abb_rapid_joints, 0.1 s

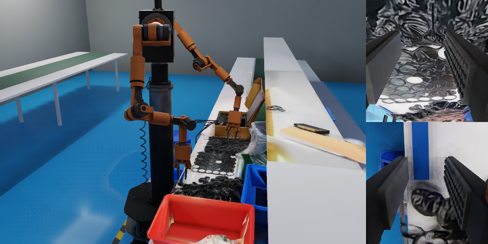R joints 90 -58 -124 -90 28 73 -49, 130 -354 28, -1 0 -100, 98 -20 -1, 31. L joints -127 -108 128 -14 -50 54 -78, 451 41 77, -19 -46 -87, 92 -39 1, 37. Torso joints 192. Base. Camera 132 -1903 909, 0 94 -34, 100 0 0
T_ROB_R: MoveAbsJ [90.4,-57.9,-124.1,-89.6,28.0,73.5,-48.8], vmax, fine, tool0;
T_ROB_R: g_MoveTo 31.0;
T_ROB_L: MoveAbsJ [-127.2,-108.1,128.5,-13.7,-50.0,54.1,-78.1], vmax, fine, tool0;
T_ROB_L: g_MoveTo 37.2;
Set_torso [191.8];
Set_base [0.0,0.0,0.0];

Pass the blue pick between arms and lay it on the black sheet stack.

T_ROB_R: MoveAbsJ [90.4,-58.0,-124.2,-89.3,28.0,73.1,-48.9], vmax, fine, tool0;
T_ROB_R: g_MoveTo 32.4;
T_ROB_L: g_MoveTo 38.1;
